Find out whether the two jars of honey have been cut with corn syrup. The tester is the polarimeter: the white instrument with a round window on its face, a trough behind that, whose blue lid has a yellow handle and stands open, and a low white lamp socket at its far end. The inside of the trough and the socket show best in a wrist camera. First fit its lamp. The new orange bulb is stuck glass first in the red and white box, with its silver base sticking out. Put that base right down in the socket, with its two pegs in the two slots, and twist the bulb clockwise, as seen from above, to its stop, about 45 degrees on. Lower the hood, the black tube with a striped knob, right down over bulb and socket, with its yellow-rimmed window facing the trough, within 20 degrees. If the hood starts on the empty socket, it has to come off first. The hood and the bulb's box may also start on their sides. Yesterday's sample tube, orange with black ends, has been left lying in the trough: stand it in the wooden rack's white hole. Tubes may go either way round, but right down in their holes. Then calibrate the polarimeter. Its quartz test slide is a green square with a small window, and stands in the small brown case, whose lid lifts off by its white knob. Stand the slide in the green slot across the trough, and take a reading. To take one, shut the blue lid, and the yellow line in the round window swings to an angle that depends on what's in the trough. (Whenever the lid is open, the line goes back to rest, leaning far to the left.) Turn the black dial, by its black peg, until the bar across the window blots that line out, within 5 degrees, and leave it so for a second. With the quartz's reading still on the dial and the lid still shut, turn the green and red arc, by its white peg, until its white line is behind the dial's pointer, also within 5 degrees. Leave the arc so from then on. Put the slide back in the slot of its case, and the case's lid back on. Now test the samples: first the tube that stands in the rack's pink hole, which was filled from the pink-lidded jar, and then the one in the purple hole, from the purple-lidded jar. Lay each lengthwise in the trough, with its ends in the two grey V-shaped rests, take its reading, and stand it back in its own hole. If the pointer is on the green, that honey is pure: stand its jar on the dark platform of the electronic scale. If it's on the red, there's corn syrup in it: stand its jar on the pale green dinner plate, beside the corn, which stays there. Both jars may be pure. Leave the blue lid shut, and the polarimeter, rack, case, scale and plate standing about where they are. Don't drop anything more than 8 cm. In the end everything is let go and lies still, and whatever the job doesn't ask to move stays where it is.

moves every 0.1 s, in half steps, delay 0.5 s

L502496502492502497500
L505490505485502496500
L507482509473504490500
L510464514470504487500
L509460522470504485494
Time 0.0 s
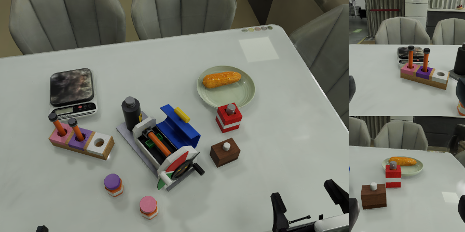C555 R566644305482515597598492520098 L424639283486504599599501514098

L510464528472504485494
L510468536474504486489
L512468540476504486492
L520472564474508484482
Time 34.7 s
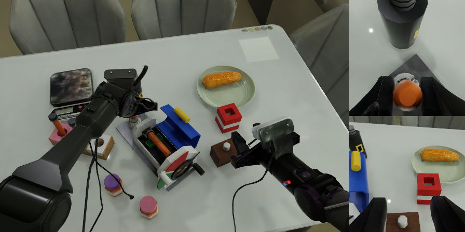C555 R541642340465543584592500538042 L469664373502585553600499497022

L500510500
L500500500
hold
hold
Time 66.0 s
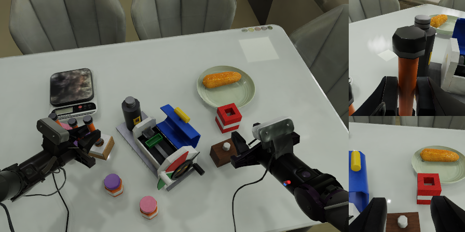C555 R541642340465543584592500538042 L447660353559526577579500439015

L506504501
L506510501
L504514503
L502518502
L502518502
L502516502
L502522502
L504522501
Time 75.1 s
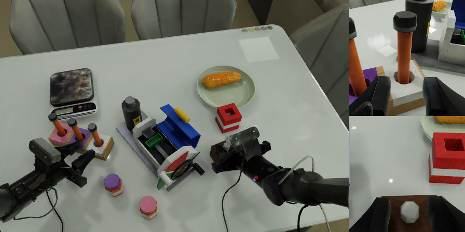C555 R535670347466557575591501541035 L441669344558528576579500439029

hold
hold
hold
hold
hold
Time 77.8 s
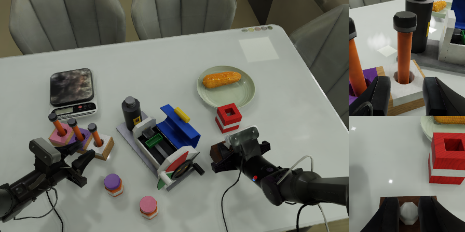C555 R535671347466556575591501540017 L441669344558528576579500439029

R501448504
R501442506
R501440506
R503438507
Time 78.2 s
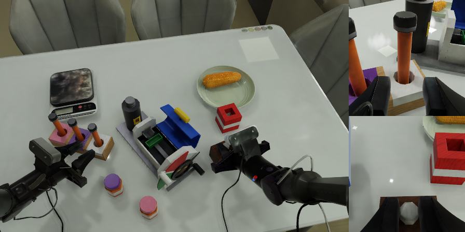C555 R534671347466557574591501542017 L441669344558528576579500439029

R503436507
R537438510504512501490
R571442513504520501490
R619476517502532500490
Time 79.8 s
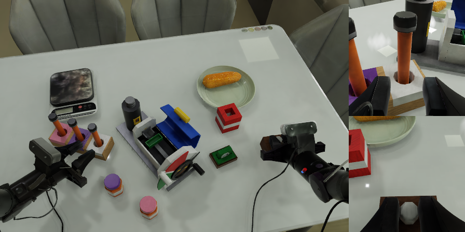C555 R570669351488557581599500515017 L441669344558528576579500439029

R506502499
R506502499
R504502499
hold
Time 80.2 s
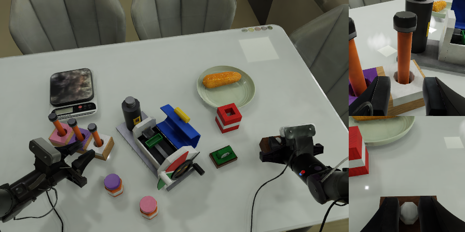C555 R571671351488556582599500515017 L441669344558528576579500439029

hold
hold
hold
hold
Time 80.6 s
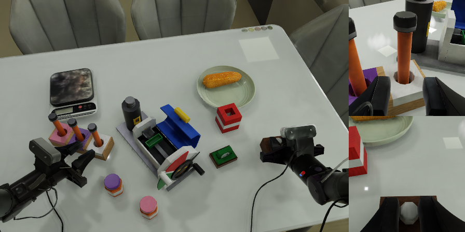C555 R571671351489556582599500514018 L441669344558528576579500439029

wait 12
R500502500498498500490
R500504498
R500510498
R498514500
R498516500
R498514500
R500514500
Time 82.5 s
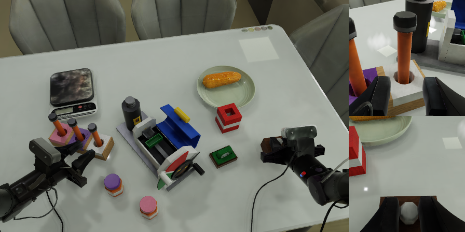C555 R572671351489555582599500513018 L441669344558528576579500439029

R500508502
R500506500
R500506498
R501506496
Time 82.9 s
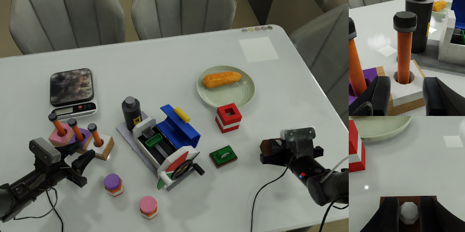C555 R572674351488556582599500514018 L441669344558528576579500439029

R501506496
R501506496
R501506496
R501506496
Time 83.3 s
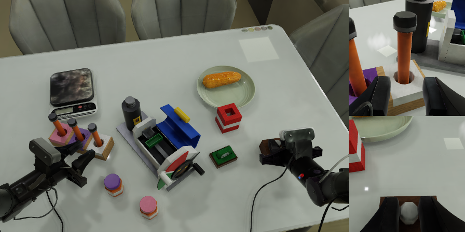C555 R571674351488555583599500515018 L441669344558528576579500439029

R501506496
R500506498
R500506498
R500504498
R500500500500500500490
hold
hold
hold
R500500500500500500518
R500500500500500500518
R500500500500500500513
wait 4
R502490488 L513492494496498501500
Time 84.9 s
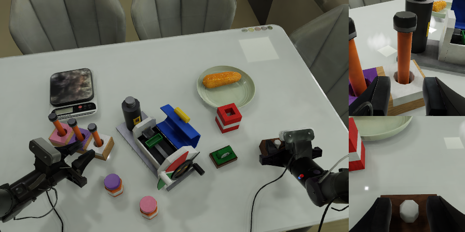C555 R571675351488555582599500515033 L441669344558528576579500439029

R504484476 L527488486493496503500
R507470457 L562476478488492514500
R509456445500500500500 L590474472482488525500
R521436445507506497500 L614474484478486539500
R533424448509510495500 L620482499474482549500
R558400481515526494500 L623480514472478550500
R577382512521540495500 L623472526472478548500
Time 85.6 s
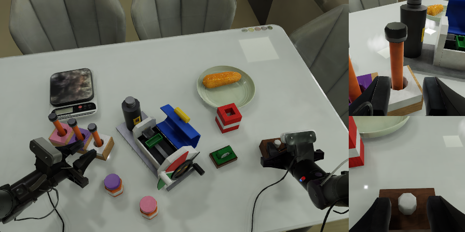C555 R572674348489557582599500513034 L445665342559526576579500439029

R578386531520542499500 L623472528468480548500
R573392536521540505500 L624474524464484547500
R552420527515528506500 L621492517458492550500
R535440520513518506500 L618516507453502553500
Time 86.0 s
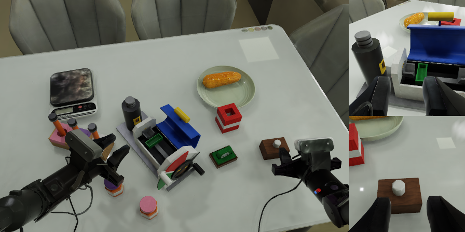C555 R577664339494554584600498508034 L470652339557532575577511437029

R518460515510508502500 L612544496451514553500
R508470513508502499500 L610558485451524553500
R502474512507500497500 L600574482454532547500
R502476511507500497500 L593582474457538544500
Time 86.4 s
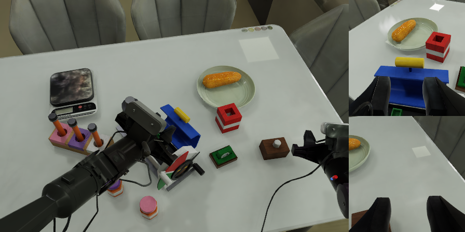C555 R589649342514547587599498485034 L498638345549544576576522439029

R500476510507500497500 L568594470454538535500
R498476512508498499500 L546602465449534528500
R498480510506498499500 L517604458448526524500
R497486508 L498600451448522520500
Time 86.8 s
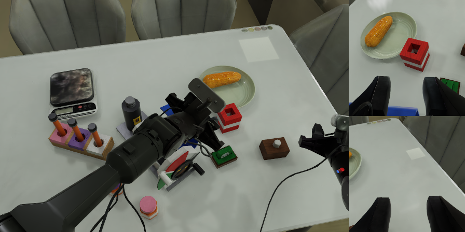C555 R592645343518546587598500480034 L522640350546563563565525428029

R499492504 L479574454458514520500
R500496502 L473546455467510517500
L471516455475508516500
L473496453479510515500
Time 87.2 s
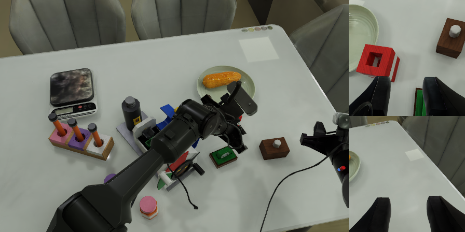C555 R592644344519545587598501479034 L539655352550575543549517414029

L473492455481510515500
L473490455481508515500
L473490455481508515500
L473490455481508515500
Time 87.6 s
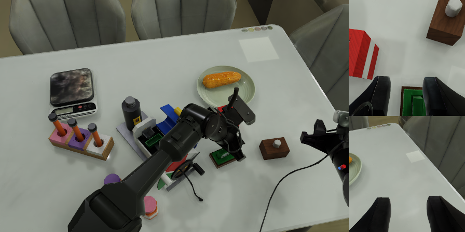C555 R592643344518544588598501479034 L541669351550581531545507411029

L472492457481508515500
L474502459481506515500
L478512462481506515500
L481518469484506514500
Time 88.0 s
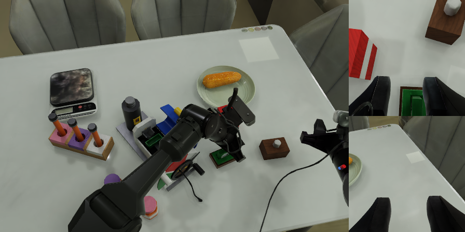C555 R592643344518543588598500480034 L541669351550581531544506411029

L484518473486504512500
L489516482491502509500
L492512487493502507500
L495508491495500503500
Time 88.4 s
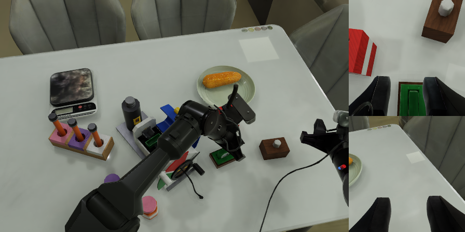C555 R592642344518543588598501480034 L540666349549582529543505410029

L497506495
L498506498
hold
hold
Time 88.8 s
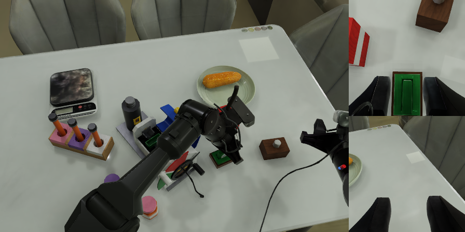C555 R592642344518543588598501480034 L538667347546585524542503409029

L502496502
L502496502
L502496502
hold
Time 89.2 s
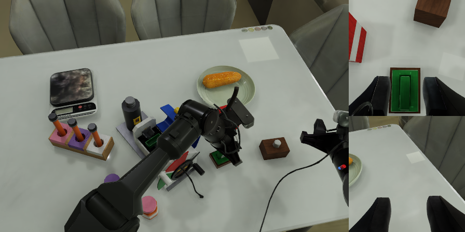C555 R592642344518543588598501480034 L538668346545586522541501409029

hold
L500506502
L500514502
L500532502
L500550500498500500500
L500546500
L500536500
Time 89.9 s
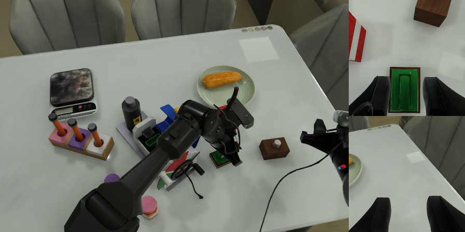C555 R592642344518543588598501480034 L538668346545586522542501409029

L500520500
L500512500
L498508500
L498506498
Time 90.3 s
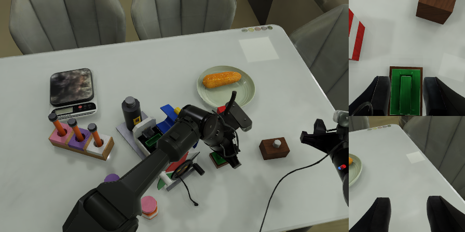C555 R592642344518543588598501480034 L537672346545586523543501410029

L498506498
L498506498
L498504500
hold
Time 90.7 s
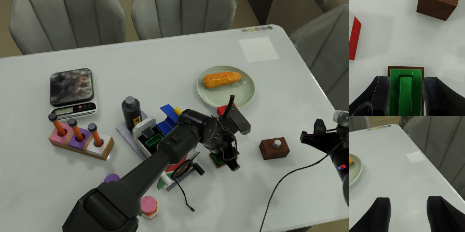C555 R592642344518543588598501480034 L538675346546586523543501410029

L498504500
hold
hold
hold
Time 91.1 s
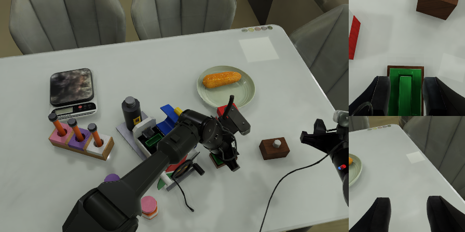C555 R592642344518543588598501480034 L537675346546586522543501410029

hold
L500506500
L500512498
L502516500
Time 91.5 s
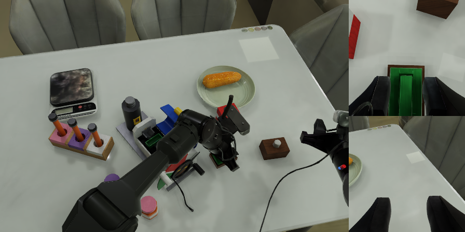C555 R592642344518543588598501480034 L537676346546586522542501409029

L502516500
L502508500
L502508500
L502504500
L502504498
L502504498
L502504500
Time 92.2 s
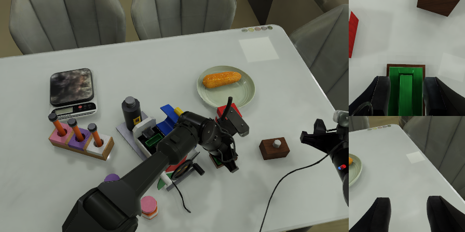C555 R592642344518543588598501480034 L537678346546586522543501409029

L500502500500500502495
L500502500500500502495
L500502498500500502495
L498502498500500502495
L498502500500500502495
L496502499500500502495
L498500500500500500495
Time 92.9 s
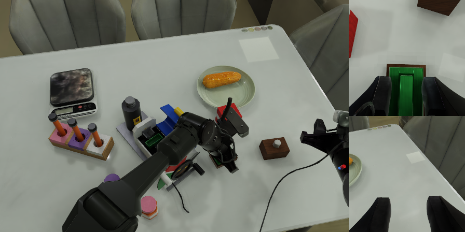C555 R592642344518543588598501480034 L537678346546586522543501410025

L498500500500500500495
L500500500500500500495
L500500500500500500495
L500500500500500500495
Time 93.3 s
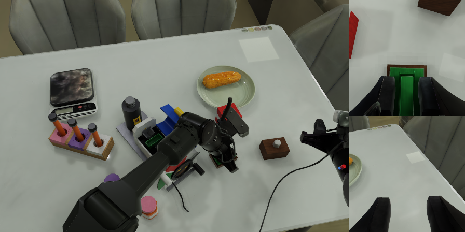C555 R592642344518543588598501480034 L537678346546586522542501409019

L500500500500500500495
L500500500500500500495
L500500500500500500495
L500500500500500500508
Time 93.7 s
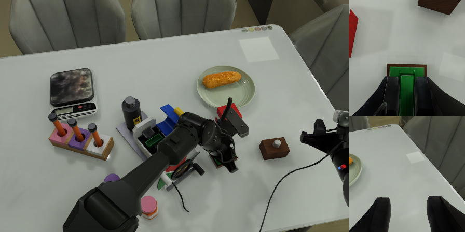C555 R592642344518543588598501480034 L537678346545586522542501409013

hold
hold
hold
L500488500
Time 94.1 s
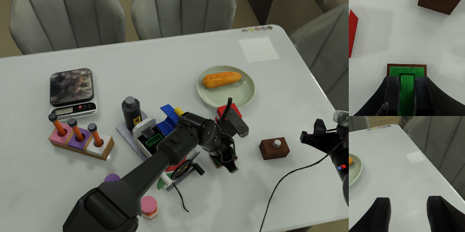C555 R592642344518543588598501480034 L537678346545586522542501409012

L500476500
L498462500
L500450500
L500440500
L502434502
L493410509506490489500
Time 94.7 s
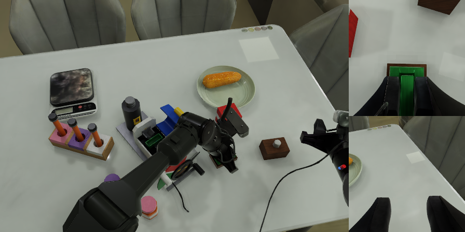C555 R592642344518543588598501480034 L537678346545587522542501409012

L483390516511482480500
L448378506501474478500
L419366499491470478500
L383384496486470486500
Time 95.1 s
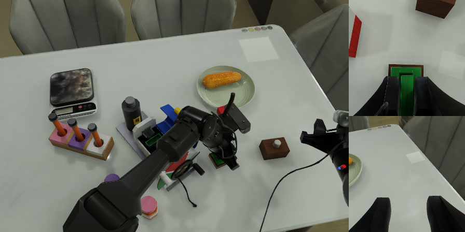C555 R592642344518543588598501480034 L537672346544587521542501409012

L361410494485472492500
L347464508491482503500
L342506523496490512500
L360550540506496515500
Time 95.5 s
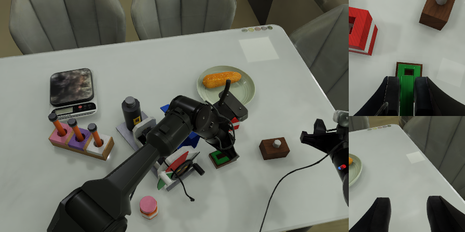C555 R592642344518543588598501480034 L532658346547585526550498413012

L379578550510500516500
L427590541509502509500
L465592529508502503500
L494574515
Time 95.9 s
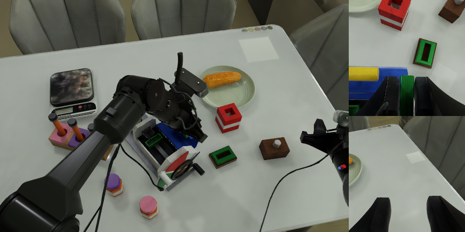C555 R592642344518543588598501480034 L508644346545585528563492422012

L507560509
L507536507
L507520505
L506514503
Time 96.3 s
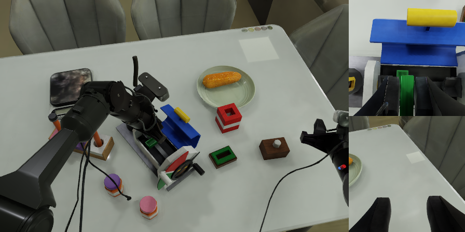C555 R592642344518543588598501480034 L487655352537588531564500423012

L506514503
L506512503
L506512503
L504510503
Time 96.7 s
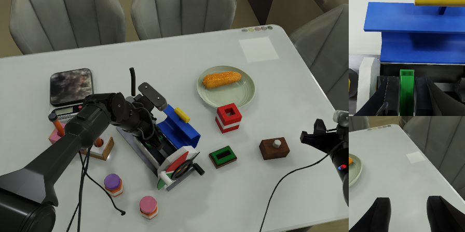C555 R592642344518543588598501480034 L487663353537587532563502422012

L504506503
hold
hold
hold
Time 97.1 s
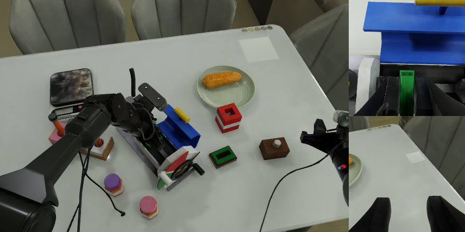C555 R592642344518543588598501480034 L487663353538587532563501422012

hold
L500500498498500502500
L501502496
L501504494
